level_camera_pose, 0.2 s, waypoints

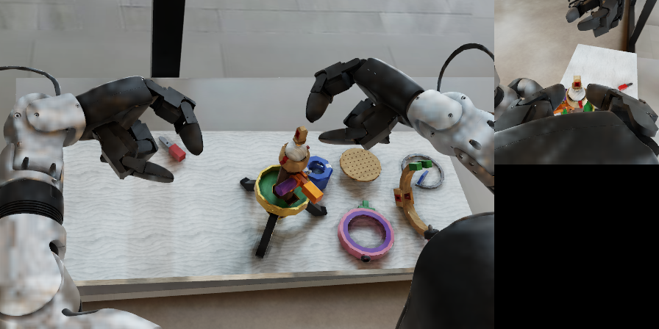R 159 543 496, -80 50 -35, -39 1 92, 24, tips -20 83 123, -18 114 115, -53 60 56. L 3 543 429, 78 36 -52, 58 -9 81, 36, tips 3 60 128, 3 103 132, 42 40 58. Camera 780, 11 78 62, 99 -14 0
R540636374420550465461501592024t500500500i500500500m500500500 L501636357578536448558491581036t500500500i500500500m500500500

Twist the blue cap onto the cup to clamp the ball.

R541634375420549466461500592030i500499500 L501636357578536448558491581041t500501500
